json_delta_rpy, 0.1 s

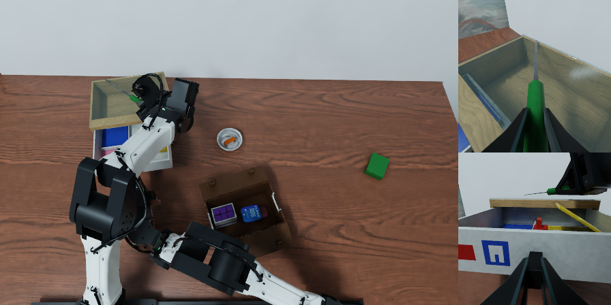R 338 236 110, 96 28 10, 28 -96 2, 14. L 534 227 175, 56 74 -37, 80 -61 0, 16. Camera 18 -35 879, 46 1 -89, 2 -100 -1

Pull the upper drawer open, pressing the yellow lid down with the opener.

{"right": {"grip": 0.14}, "left": {"position": {"x": -0.5, "y": 0.7, "z": 1.1}, "rotation": {"roll": 0.2, "pitch": -0.2, "yaw": 0.2}, "grip": 0.00}}
